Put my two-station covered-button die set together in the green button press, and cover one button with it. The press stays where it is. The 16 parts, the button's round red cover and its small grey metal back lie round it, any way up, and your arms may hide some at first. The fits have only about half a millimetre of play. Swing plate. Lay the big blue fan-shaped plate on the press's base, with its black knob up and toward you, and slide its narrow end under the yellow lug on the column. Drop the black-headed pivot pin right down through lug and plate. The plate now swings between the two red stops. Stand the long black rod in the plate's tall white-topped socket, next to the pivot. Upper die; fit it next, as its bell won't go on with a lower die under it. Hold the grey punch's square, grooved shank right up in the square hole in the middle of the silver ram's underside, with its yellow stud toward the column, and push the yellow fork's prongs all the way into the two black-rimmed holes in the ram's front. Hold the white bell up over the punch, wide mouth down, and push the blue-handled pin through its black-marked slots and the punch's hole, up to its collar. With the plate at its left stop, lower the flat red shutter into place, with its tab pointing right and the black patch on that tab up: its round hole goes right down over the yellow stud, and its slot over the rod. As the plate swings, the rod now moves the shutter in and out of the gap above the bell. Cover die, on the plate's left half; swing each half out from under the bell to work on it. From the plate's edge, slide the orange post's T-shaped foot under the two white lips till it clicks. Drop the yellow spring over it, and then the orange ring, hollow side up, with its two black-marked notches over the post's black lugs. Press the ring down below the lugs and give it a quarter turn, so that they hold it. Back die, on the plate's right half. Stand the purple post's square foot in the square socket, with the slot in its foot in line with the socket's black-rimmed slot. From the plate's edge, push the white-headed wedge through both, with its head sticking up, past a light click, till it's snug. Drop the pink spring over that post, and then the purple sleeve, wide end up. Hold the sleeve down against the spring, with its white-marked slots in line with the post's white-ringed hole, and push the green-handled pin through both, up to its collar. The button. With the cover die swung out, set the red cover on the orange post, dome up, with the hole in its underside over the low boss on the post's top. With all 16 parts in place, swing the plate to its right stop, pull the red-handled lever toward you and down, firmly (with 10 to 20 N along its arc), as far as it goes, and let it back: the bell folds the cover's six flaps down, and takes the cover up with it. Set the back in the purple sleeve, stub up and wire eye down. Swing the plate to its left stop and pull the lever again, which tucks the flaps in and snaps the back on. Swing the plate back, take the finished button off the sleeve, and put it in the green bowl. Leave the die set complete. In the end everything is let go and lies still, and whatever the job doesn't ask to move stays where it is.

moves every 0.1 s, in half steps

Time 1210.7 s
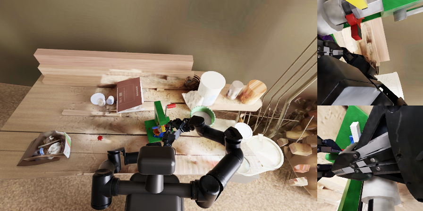C556 R534804409443571541442430541023e613722330 L534793398514513598597520484000e446766319

R505502502 L494514496
R506502504 L496514495
R506502504 L497514497
R523480492 L497502499
R539458479 L498490501500500500500
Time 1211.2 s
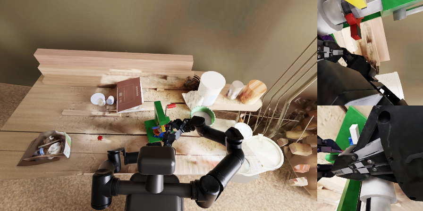C556 R535802407442571540442430541024e615722329 L534793398514513598597520483000e446766319

R539460486 L498488501
R535468485497514510513 L495484487
R534474475492522518513 L495476474
R534484475490524520510 L487484452
R526494478490522520500 L479496435
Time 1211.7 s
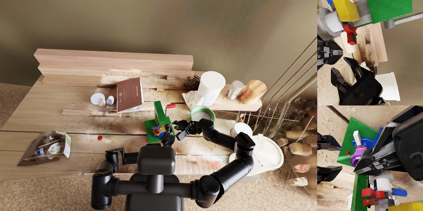C556 R542795402439566544457426552036e624719320 L532789392514512598597520484000e442766318

R520500484491518516500 L479504435
R519502487492518513500 L466512448498500501540
R519500487493520515500 L449520454498500501540
R519500482491520516500 L439528456498500501540
R515502488495512508500 L464518471498502501534e463508462
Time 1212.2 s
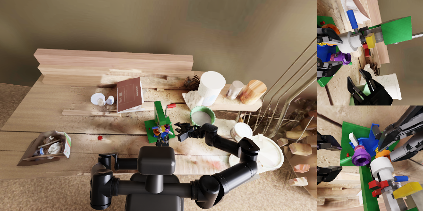C556 R545794398437560549476425562037e628719314 L522792380514513598597520483045e430766312

R514502491495512508500 L457514482496502501522e457504464
R515498488492516513500 L437512485494502500511
R520500484491518516500 L422514484492502501500
R516502490495512510500 L454508489
R516504490495512508500 L454504496494502500500
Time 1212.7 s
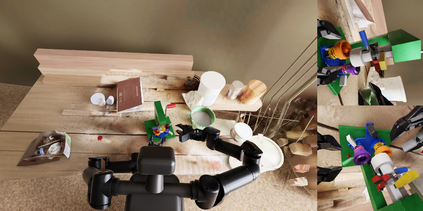C556 R547793395436555553494427568037e630720309 L509795377517519597596518479061e416763306

R517500488492516513500 L439504497492504501500
R520500484491520516500 L421504499491504503500
R516504490495514508500 L451502499494502500500
R510504488495512508500 L451500499494502500500
R508502487492516513500 L439504497490504502500
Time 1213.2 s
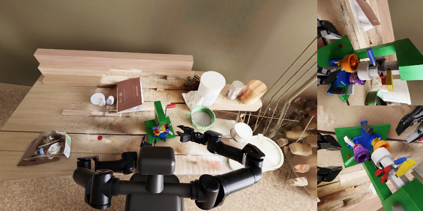C556 R548793392436551558510431572037e632720306 L495796376520526594595518475061e405756303

R511504483491518516500 L421506499490504502500
R509506488495512508500 L449500499
R504508488495512508500 L449502499494502502500
R497506486492516513500 L441504496490504502500
R495510481491518516500 L421504499491502503500
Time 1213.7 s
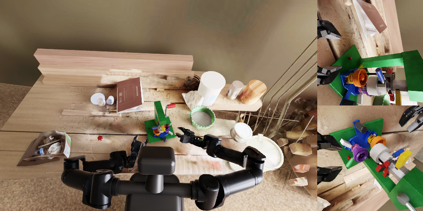C556 R548793389438547563528438573037e633720303 L480797376523534591594516470061e393745299

R500508487493510509500 L449500499
R495512487493510509500 L449502499494502502500
R491510486492516513500 L439504497489506500500
R482514479491518516500 L419504500490504502500
R488512485495510508500 L449500499
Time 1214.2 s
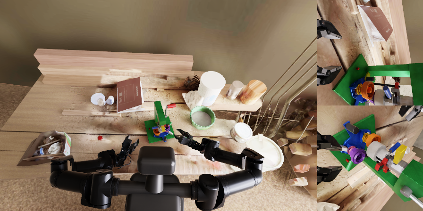C556 R545794386441543568544447572037e632723303 L465798375526540588593514466061e384733294

R488512485493510509500 L451502499494502502500
R488512485492516513500 L439506497490504502500
R480514480491516516500 L419506500489504504500
R486512484493510509500 L448502502494502502500
R486510486493510509500 L448500502494502502500
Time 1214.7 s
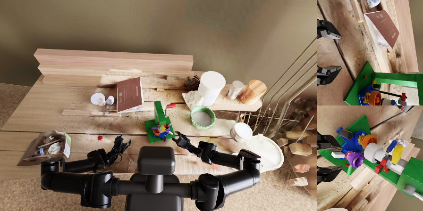C556 R541796383444541572558457569037e631726303 L452800375529547583592512462061e380722290

R486510486492514513500 L440504498492504501500
R480514480491516516500 L417504500491502505500
R488512483495510510500 L447502500494502502500
R486512484493510511500 L448500502494502502500
R486512484492516513500e491512510 L438504499490504502500
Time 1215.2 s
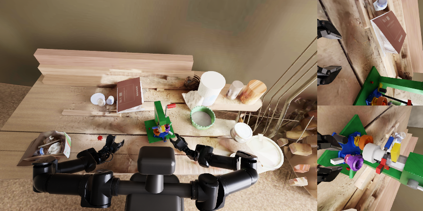C556 R538798380449539577571469563037e630730303 L438801374532554578590509457061e377714286

R480514480491516516500e487518511 L420504501491502503500
R486512484493508509500 L448500502
R488512485493510509500 L448502502494502502500
R485512482492516513500 L438504499490506502500
R477514477491516516500 L415504501491504503500
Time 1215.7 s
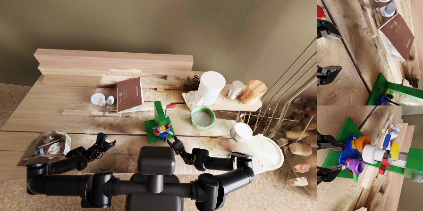C556 R533800376454537581582482555037e627734305 L423802373535560572588506453061e376706283

R486512484493508511500 L447502500495502504500
R486512486493510511500 L448502502495500504500
R489512487492516513500 L440502498492504501500
R480516480491516516500 L417504500491504503500
R488514485495510508500 L446502503492502503500e500498487
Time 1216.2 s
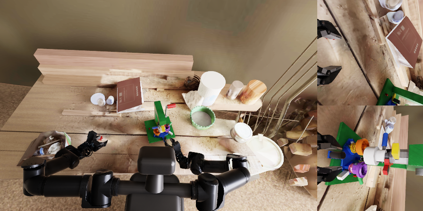C556 R529801373459536583589496546037e623740305 L408803373536565567587503450061e376703281

R485518505495506504500 L448502502492502503500e500502489
R482522526497506503500 L439502503492504501500
R476522534498506505500 L418504504491502503500
R486516520 L448504502494500502500
R476514515500504500500 L475522524496500501500
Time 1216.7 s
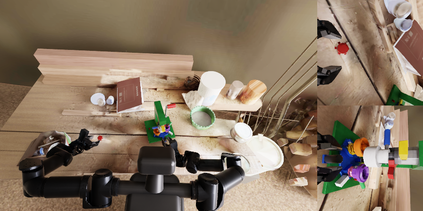C556 R524805378462537585591500541037e617746309 L395806374537570561585500448061e376704281

R463516516 L490546538496502501500
R468512512500502500500 L495536532
R459506498500508500500 L498514511
R443506489499514498500
R448504487498506501500
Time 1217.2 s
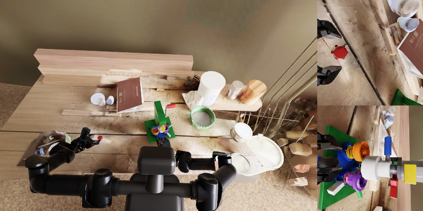C556 R514806378468537587594500535037e608752312 L394811377537571560585500448061e377710285

R455504493498506501500
R462506501499512498500
R451502499500510500500
R469504496
R478504499499504498500
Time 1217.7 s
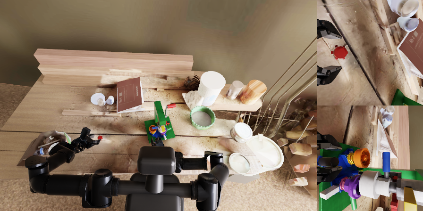C556 R505806378474537589596500527037e599757315 L394811377537571560585500447061e377710285

R482506502
R475504503500504500500
R482504502
R487504500500502500500
R490502502
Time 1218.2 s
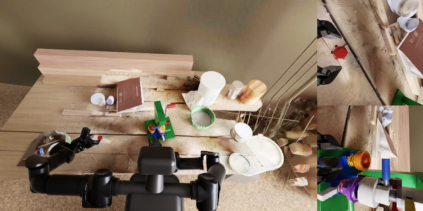C556 R501806379477537590597501524037e594759316 L394811377537571560585500447061e377710285

R489502500499502498500
R487502500
R485502501
R491504499
R495502498
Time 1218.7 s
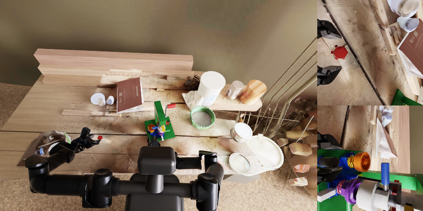C556 R499806380479537590597500523038e592760316 L394811377537571560585500447061e377710286

R497502497
R497502497
R497502497
R497502497
R497502497
R497502497
R497502497
R507494483500500500500 L507512512
R517486466 L513526523499502498500
R533492456497500499463 L518532527
R544502458497500497463 L517530528
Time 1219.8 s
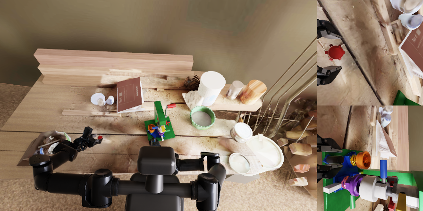C556 R503804374479537590597501523017e596759314 L396815381538571559585499447061e378714289

R557518475494500496474 L511518517
R560528489490498497493 L505504507
R546522498494500496500
R540518500497500497500
R534518500495498498500
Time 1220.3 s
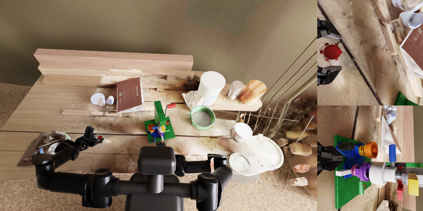C556 R514809371478543588597501524000e605756311 L397817383538571559585499447061e378716290

R538520499494500496500
R532514499
R522510501
R518510504497500499500
R515510505
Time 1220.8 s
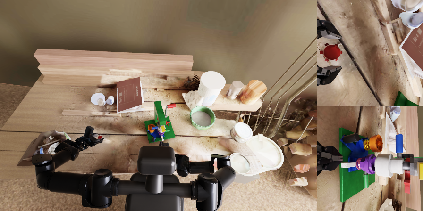C556 R518811371477545586597501525000e608754310 L397817383538571559585499447061e378716290

R518510508497500497500
R517508511
R516506514
R516506514
R514504510
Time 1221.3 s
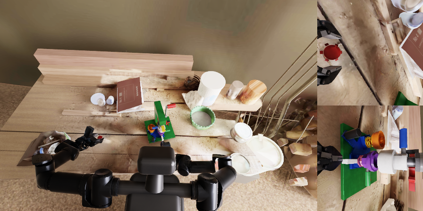C556 R520813373477546586597501525000e609753309 L397817383538571559585499447061e378716290

R512502509 L500500500500500500461
R506500506 L500500500500500500461
R506500506 L500500500500500500471
R506500504 L500500500500500500487
R506500504 L500500500500500500487
R506500504 L500500500500500500487
R506500504
R506500504
R506500504
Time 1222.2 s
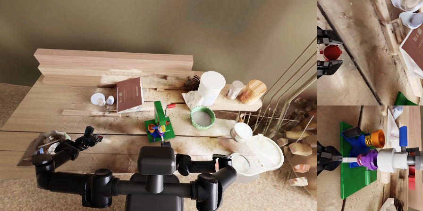C556 R521812373478546586597501525000e610753309 L397817383538571559585499447035e378716290

R503500503
hold
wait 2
R502502506497500499500 L504472501
R502502510 L511442502500502500490
R501498508 L508448505
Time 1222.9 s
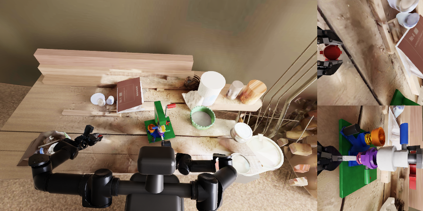C556 R521813374478547585597500525000e610752310 L398811383538571559584500446035e377713289

R499498504 L533466509502510499490
R499498503 L558478507498518501490
R499498504 L573470514500522500490
R499496504 L546478511502514499490
R499496504 L546484511501514497490
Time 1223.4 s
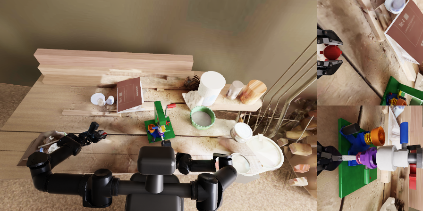C556 R522813375478548585597500525000e610752310 L410805384545572554577500436035e377711289

R498496507 L560486508499518498490
R498494507 L578478514501522497490
R498494505 L553484511502514499490
R498494507 L552484509502514499490
R498494507 L563484509500518500490
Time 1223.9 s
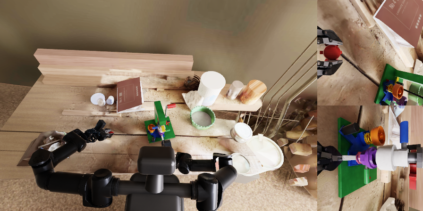C556 R522813375478548585597500525000e610752310 L426801386553572545565500424035e378714293

R499492509 L579478514501522497490
R498492507 L553484511502516499490
R497492510503500503500 L550486509500516500490
R497492510 L561484510500518500490
R499490509 L579476514501522497490
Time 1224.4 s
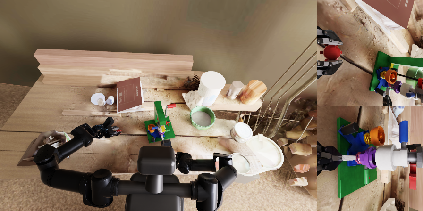C556 R521813376478548585597500525000e610752310 L439798388559571537553500415035e380717298

R499490509 L554484508501516497490
R499490509 L552484509502514499490e511500530
R497490510 L560484508500518500490e514502538
R497490510 L576478511500524500490
R499490509 L550484509500516500490
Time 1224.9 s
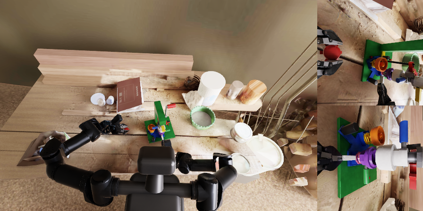C556 R522813376478548585597500525000e610752310 L454794390565571528539500408035e383719307

R499490509 L550488509500514500490
R499490509 L559486510500518500490
R497490510 L578480510501522497490
R497490510 L550486509502514499490
R499490509 L550490509500514500490
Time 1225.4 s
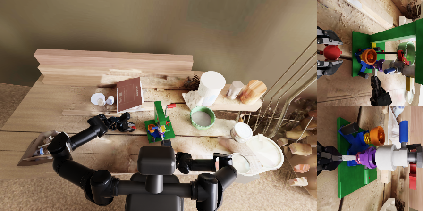C556 R522813376478548585597500525000e610752310 L467791392568571518526500403035e388721315

R499490509 L561492510500518500490
R499490509 L578490510499522498490
R497490510 L550494508500516500490
R499494503 L550500508500516500490
R499496498 L560504508500518500490
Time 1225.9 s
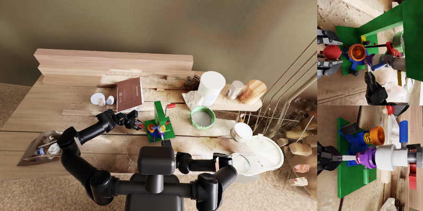C556 R521812376478547585597500525000e610752310 L484789395570571506509500400035e397724325

R498500494500500500500 L573504508500520500490e546502549
R499502492 L551502507500516500490e537496538
R497502491 L538504505500512500490
R497500491 L534506505500510500490
R497502491 L533508503498510501490
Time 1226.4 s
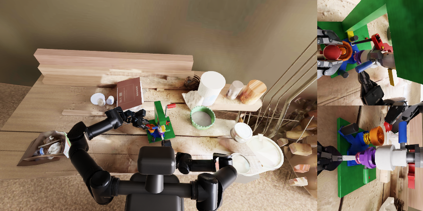C556 R522812375478547585597500525000e610752310 L494790396571571499499500400035e404724333

R497502491 L527506503498508501490
R498502490 L520506501500506500490
R497502491 L515504501
R499504492 L513504500500504500490
R497504492 L515504499500506500490
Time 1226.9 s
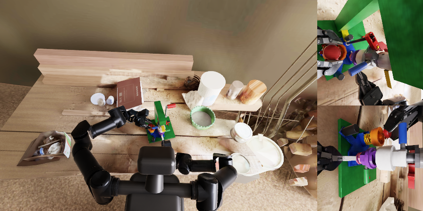C556 R521812375478547585597500525000e610752310 L498791397571571496494500400035e408725335

R497502492501500502500 L515504501
R497502492 L513504502498504501490
R499504492 L508504499
R497504492 L504504499
R498504494 L502502499
